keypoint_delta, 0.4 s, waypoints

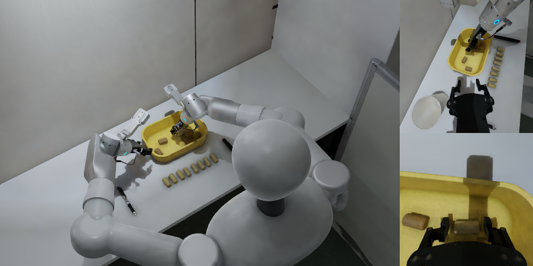R -78 1655 1228, -24 92 31, 80 0 61, 51. L -207 1562 1072, 36 77 53, 83 0 -56, 47. Camera 1695, 0 81 59, 100 0 0

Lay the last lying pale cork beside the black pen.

R499516498516499514485499490 L500500500496500503503500498
